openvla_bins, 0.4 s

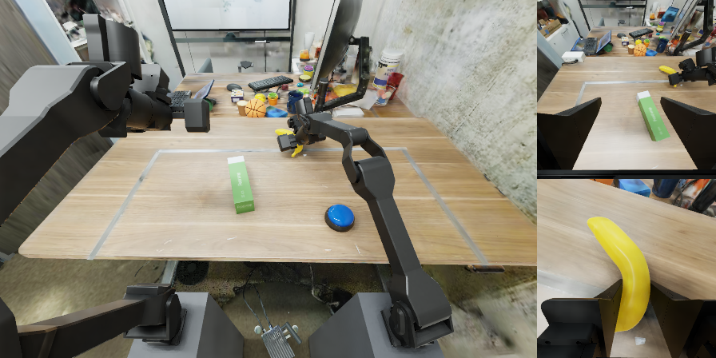R 123 -153 864, -9 7 99, 96 -27 11, 30. L -207 -132 469, 4 -15 99, 100 1 -4, 86. Camera 545, -1 -69 -73

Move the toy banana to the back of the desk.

128 126 127 129 129 127 207 128 128 128 128 128 128 255
